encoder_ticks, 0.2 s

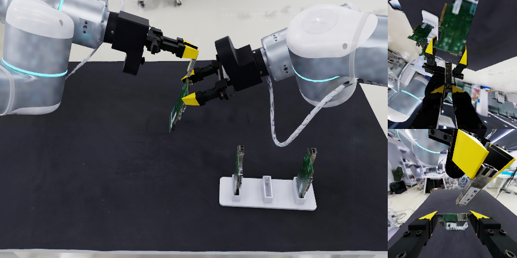R joints 9 -53 16 86 13 53 -82, 674 18 208, 0 92 -39, 100 0 -1, 63. L joints -12 -43 10 92 -41 42 -85, 701 6 299, -1 -92 -39, 96 11 -27, 12. Camera 110 12 696, 67 0 -74, -4 -100 -3
2149,1443,2233,3028,2193,2649,1120,63,1912,1555,2162,3100,1576,2521,1083,12

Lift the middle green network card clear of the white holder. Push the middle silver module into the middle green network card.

2149,1443,2233,3028,2193,2649,1120,47,1915,1548,2161,3102,1573,2527,1088,0
